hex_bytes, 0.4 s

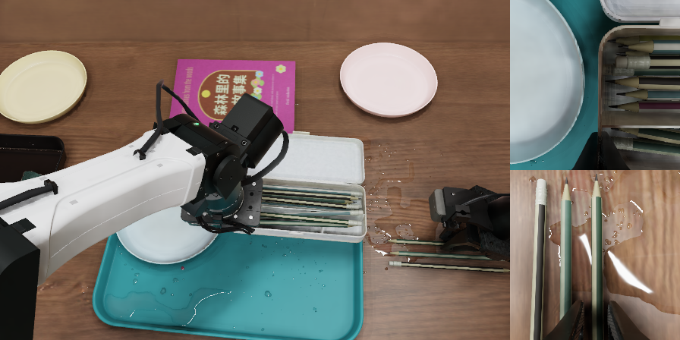R 276 715 295, -49 87 2, 8 2 100, 17. L -64 638 313, 0 97 23, 100 2 -9, 2. Camera 729, -3 85 52, 100 4 0

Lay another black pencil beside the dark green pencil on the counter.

8CD8BE6296A3781736D0E800800800800800800FFF
